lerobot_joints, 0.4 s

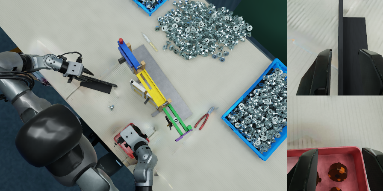R joints -11 -67 20 -40 25 26 46, 169 -82 73, 10 71 -69, 99 -10 4, 38. L joints -45 107 -89 -13 -60 -31 -27, 199 188 67, 40 -68 -61, -87 -50 -1, 23. Camera 201 -133 1013, 11 12 -99, 72 -69 0
{"right_j1.pos": -11.1, "right_j2.pos": -67.2, "right_j3.pos": 19.6, "right_j4.pos": -40.1, "right_j5.pos": 25.0, "right_j6.pos": 26.0, "right_j7.pos": 45.8, "right_grip.pos": 46, "left_j1.pos": -44.8, "left_j2.pos": 106.5, "left_j3.pos": -89.3, "left_j4.pos": -13.5, "left_j5.pos": -59.8, "left_j6.pos": -30.7, "left_j7.pos": -26.6, "left_grip.pos": 28}

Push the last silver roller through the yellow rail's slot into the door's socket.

{"right_j1.pos": -39.5, "right_j2.pos": -51.3, "right_j3.pos": 42.7, "right_j4.pos": -30.4, "right_j5.pos": 13.7, "right_j6.pos": 34.2, "right_j7.pos": 56.8, "right_grip.pos": 47, "left_j1.pos": -44.8, "left_j2.pos": 106.5, "left_j3.pos": -89.3, "left_j4.pos": -13.5, "left_j5.pos": -59.8, "left_j6.pos": -30.7, "left_j7.pos": -26.6, "left_grip.pos": 29}
